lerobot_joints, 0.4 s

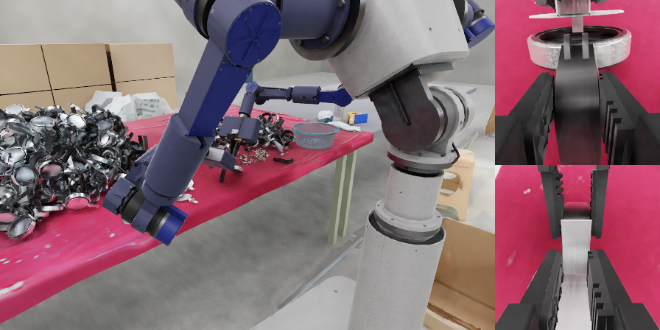R joints -14 101 67 -45 46 90 -88, 499 49 80, -27 55 -79, 93 37 -5, 11. L joints 27 75 -37 -88 -52 46 26, 482 87 52, 29 -73 -62, -93 -37 -1, 18. Camera -404 652 483, 74 -56 -38, -60 -80 -1
{"right_j1.pos": -13.5, "right_j2.pos": 100.5, "right_j3.pos": 66.5, "right_j4.pos": -45.5, "right_j5.pos": 46.3, "right_j6.pos": 89.5, "right_j7.pos": -87.7, "right_grip.pos": 14, "left_j1.pos": 26.9, "left_j2.pos": 74.7, "left_j3.pos": -37.5, "left_j4.pos": -88.1, "left_j5.pos": -51.8, "left_j6.pos": 46.2, "left_j7.pos": 26.4, "left_grip.pos": 21}

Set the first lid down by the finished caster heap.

{"right_j1.pos": -13.8, "right_j2.pos": 100.7, "right_j3.pos": 66.4, "right_j4.pos": -44.5, "right_j5.pos": 46.1, "right_j6.pos": 88.8, "right_j7.pos": -88.2, "right_grip.pos": 0, "left_j1.pos": 26.8, "left_j2.pos": 74.6, "left_j3.pos": -37.7, "left_j4.pos": -88.1, "left_j5.pos": -51.7, "left_j6.pos": 46.4, "left_j7.pos": 26.1, "left_grip.pos": 0}
